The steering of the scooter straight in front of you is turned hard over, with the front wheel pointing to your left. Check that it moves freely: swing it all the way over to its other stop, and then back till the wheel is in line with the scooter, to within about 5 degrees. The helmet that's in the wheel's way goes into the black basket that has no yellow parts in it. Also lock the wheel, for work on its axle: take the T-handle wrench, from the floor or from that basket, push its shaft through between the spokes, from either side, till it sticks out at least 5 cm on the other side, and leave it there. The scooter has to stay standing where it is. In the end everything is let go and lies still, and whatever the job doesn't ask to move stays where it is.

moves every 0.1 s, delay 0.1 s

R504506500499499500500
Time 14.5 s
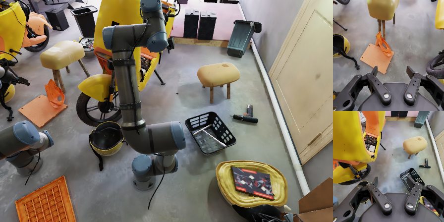C547 R491626467507588547599498487088 L259702494505588548600499491087

R508512499498498500500
R520528498495496499495
R528538497494494499495
R539553497491491498491
R542558496491490499500
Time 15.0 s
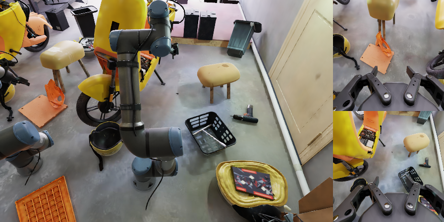C547 R499637466506591542600497493083 L259702494505588548600499491087

R545563496489490498491
R545562496490490499495
R545562496489490498491
R545563496490490499495
R545564496489490498491
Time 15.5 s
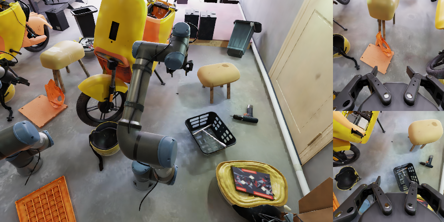C547 R519664465503596527599495510072 L259702494505588548600499491087

R546564497489490498495
R546564497489490498491
R546563497489490498495
R545563496490490499491
R545564496490490498495
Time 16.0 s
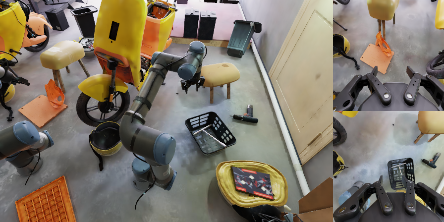C547 R539693463502599511596495526061 L259702494505588548600499491087

R544565496490490499492
R543566496490490498495
R541566495491491499492
R540568494492492498500
R536569494493494499493
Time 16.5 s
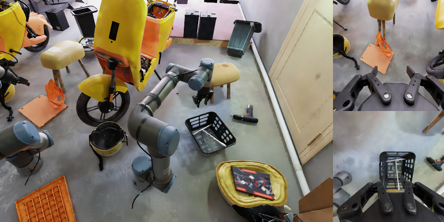C547 R558722461504600497591498541050 L259702494505588548600499491087

R533571493493495499500
R527573492496497500500
R523574491497498500500
R517569491
R514562492
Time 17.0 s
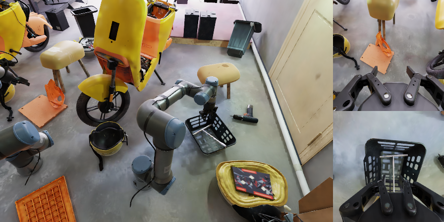C547 R571754458505599490589500547045 L259702494505588548600499491087

R509544494
R507530496
R503513498
R502506498
hold
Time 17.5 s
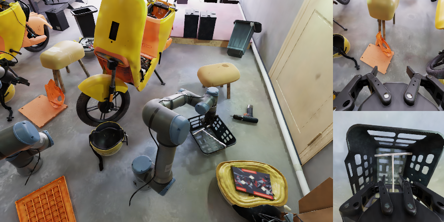C547 R575770456505599489588500547045 L259702494505588548600499491087

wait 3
R501506500501499498500
R502511500501499497500
R503523500501498494493
R504530500501497492493
R504536499501497491491
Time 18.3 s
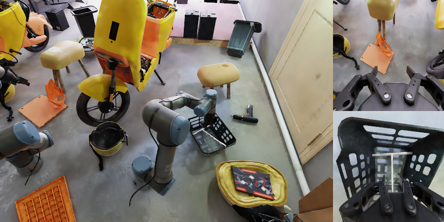C547 R576775456510599490588495548042 L259702494505588548600499491087

R504532499502498493500
R504526499501499496500
R503522499
R503518499
R503515499
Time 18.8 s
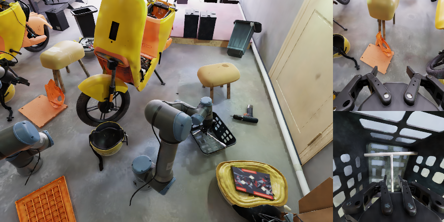C547 R578788455519598492586488550036 L259702494505588548600499491087

R502509499500500500464
R501504500500500500464
R500501500500500500464
R500500500500500500479
R500500500500500500490
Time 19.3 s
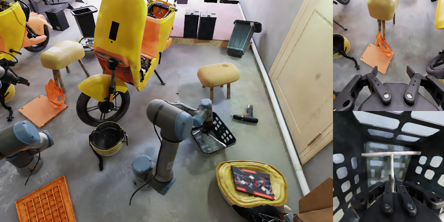C547 R578791455519598492586488550010 L259702494505588548600499491087

R500500500500500500490
R500500500500500500490
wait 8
R500493500
R500487500
R500468501
R501454502
R500440502
R500437501
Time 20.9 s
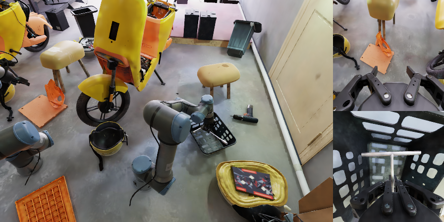C547 R578780455518598492586488550010 L259702494505588548600499491087

R493436501
R486437502
R469445504502500501490
R458452505503500502490
R440467506504500503490
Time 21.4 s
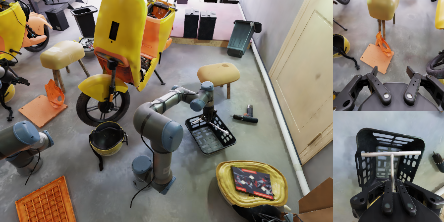C547 R571753455518598493586488550010 L259702494505588548600499491087

R432478506503500503490
R424487506503500503490
R424489507503501503490
R423491506504501503490
R424492506504501503490
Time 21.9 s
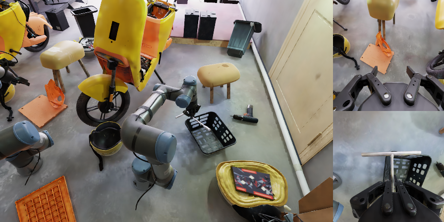C547 R537744459513599498587490549010 L259702494505588548600499491087

R424492506504500504490
R424492506504500504490
R424492505504500504490
R423492504503501503490
R423492502503501503490
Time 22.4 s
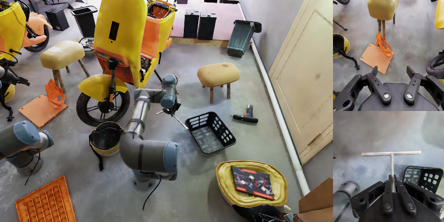C547 R506741461508600503587492548010 L259702494505588548600499491087

R423493500503501503490
R424493496504500503490
R423494494503500503490
R424494490503500503490
R424495489503500503490
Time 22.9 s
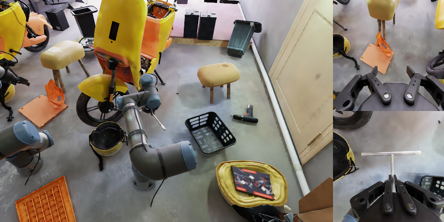C547 R472738460503600508588493547010 L259702494505588548600499491087

R425495485503500503490
R426496484503500503490
R427496480503501503490
R427497479503501503490
R427496477503501503490
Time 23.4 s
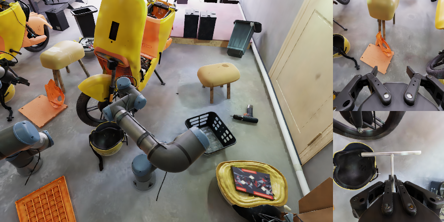C547 R435736452498599513589495546010 L259702494505588548600499491087

R427497477503500503490
R427496477503500503490
R426496478503500503490
R426495478503500503490
R426496478503500503490
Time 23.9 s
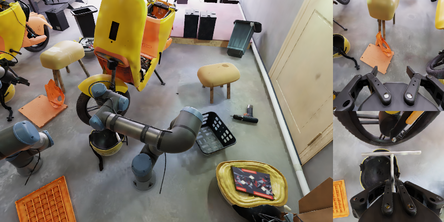C547 R405735443495598517589497545010 L259702494505588548600499491087

R426496478503501503490
R427498478503501503490
R427503479503501503490
R427508479503500503490
R428518483503500503490
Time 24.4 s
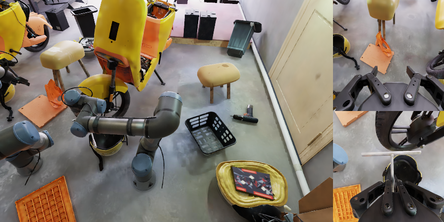C547 R372735433491597522590498545010 L259702494505588548600499491087

R430526485502500503490
R440541492
R447550496
R460562502
R468568505
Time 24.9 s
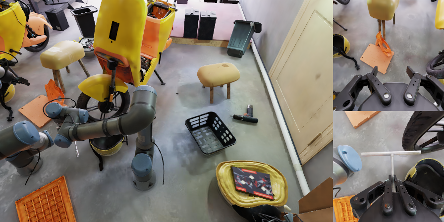C547 R343754429488596524590500544010 L259702494505588548600499491087

R476572507
R478572508
R485567505
R492561503
R498543500
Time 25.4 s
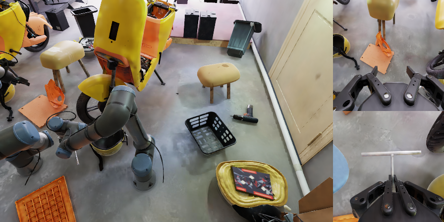C547 R334782432488596524590500544010 L259702494505588548600499491087

R500529500
R500512500
R500505500
hold
hold
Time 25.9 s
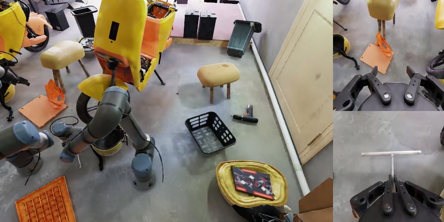C547 R334792432488596524590500544010 L259702494505588548600499491087

R499505500
R499511500
R500516500
R501517499
R501514499
R500511500
R500506500501500500526
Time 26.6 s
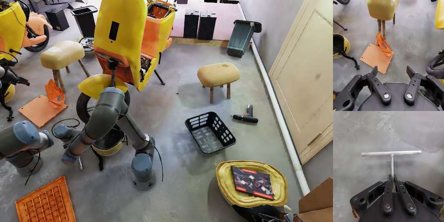C547 R334799432488596524590500544010 L259702494505588548600499491087

R500503500501500500526
R500500499501500500526
R500500499500500500517
R500500499500500500506
hold
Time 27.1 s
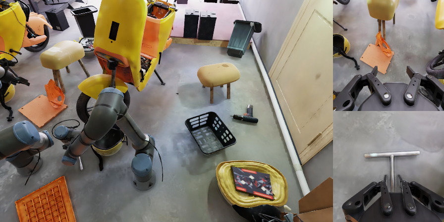C547 R334799432488596525590500544036 L259702494505588548600499491087

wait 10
R500493500
R500486499
R500467497
R500454496
R504441494500497500507
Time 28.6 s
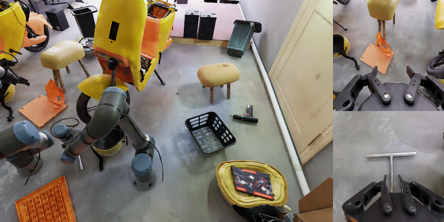C547 R335793431488596525590499544036 L259702494505588548600499491087

R508440492499494499507
R517436488498486498511
R524436485498481497500
R533435483497474495508
R536436482497471494500
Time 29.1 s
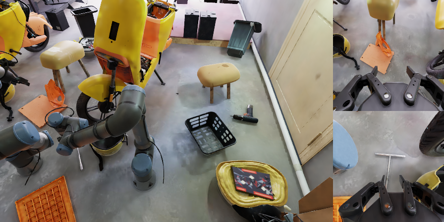C547 R342765426488597521580497560047 L259702494505588548600499491087

R545443481496468494507
R552450482497467494500
R560465483496466493506
R565474484497465493500
R571488485496465493506
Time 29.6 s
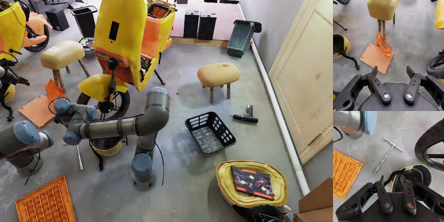C547 R368742418491599508535495593057 L259702494505588548600499491087

R574495486496465493500
R574507487496466493505
R573512487497467493500
R551530488498478495500
R530543490499487497500
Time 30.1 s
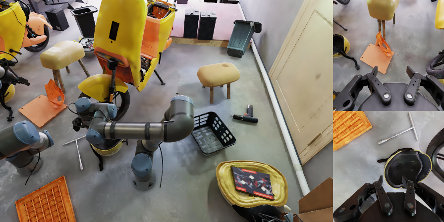C547 R397744412499600501489499599062 L259702494505588548600499491087

R509541493499496499500
R504528496
R499511498
R499506499
hold
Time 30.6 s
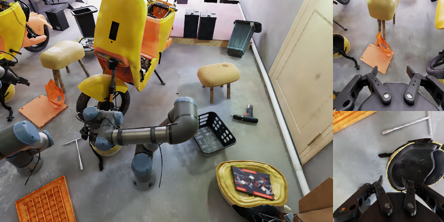C547 R402757410500600500481500598062 L259702494505588548600499491087

hold
R498507497500502500500
R497514495
R497528493500503500500
R498536494
R499535497500502500494
